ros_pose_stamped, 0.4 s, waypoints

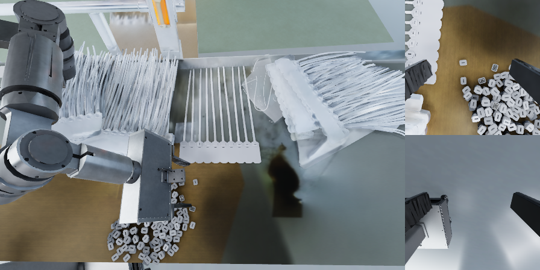R 416 -525 110, 1 0 -100, 0 -100 0, 96. L 534 88 93, 46 -14 -88, -27 -96 1, 96. Camera 555 -1 556, 13 40 -91, 94 -33 -1
right_pose: {position: {x: 0.4160, y: -0.5249, z: 0.1103}, orientation: {x: -1.000, y: -0.001, z: -0.006, w: 0.002}}
right_gripper: {position: 0.0960}
left_pose: {position: {x: 0.5344, y: 0.0878, z: 0.0926}, orientation: {x: 0.960, y: -0.131, z: 0.243, w: 0.037}}
left_gripper: {position: 0.0958}

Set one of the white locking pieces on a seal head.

left_pose: {position: {x: 0.5618, y: 0.1002, z: 0.0661}, orientation: {x: 0.963, y: -0.083, z: 0.256, w: 0.023}}
left_gripper: {position: 0.0959}
